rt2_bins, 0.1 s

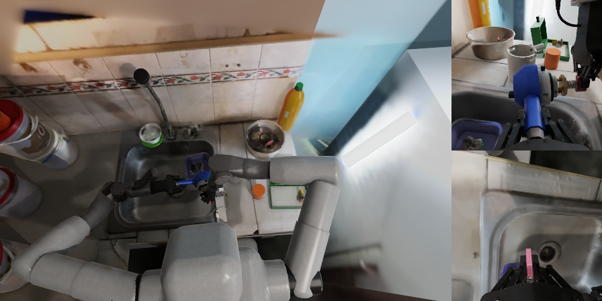R 293 23 269, -15 24 -96, -16 95 26, 7. L 381 128 280, 17 -95 -25, -97 -20 11, 24. Camera 42 -45 1238, 45 -2 -89, -8 -100 -2

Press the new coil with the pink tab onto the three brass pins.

0 129 128 128 128 128 128 255 128 128 128 128 128 128 255
